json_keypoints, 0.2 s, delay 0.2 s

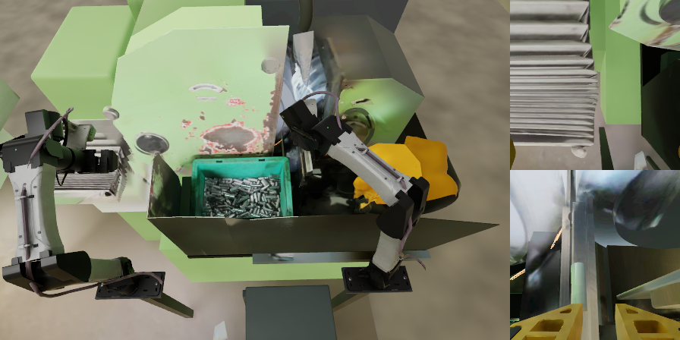R 398 -183 278, 73 -16 -67, -4 -98 19, 18. L 274 444 304, 48 0 -88, 1 -100 1, 94. Camera -186 -12 973, 54 0 -84, -2 -100 -1
{"right": {"points": [310.2, -164.3, 357.6, 398.4, -164.9, 274.0, 396.8, -201.9, 281.1]}, "left": {"points": [216.7, 444.7, 409.3, 274.2, 387.3, 304.2, 273.5, 501.3, 303.4]}}

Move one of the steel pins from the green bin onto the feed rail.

{"right": {"points": [266.6, -163.8, 396.8, 359.4, -160.9, 318.6, 358.3, -197.2, 324.5]}, "left": {"points": [216.7, 444.8, 409.4, 274.3, 387.3, 304.4, 273.6, 501.3, 303.5]}}
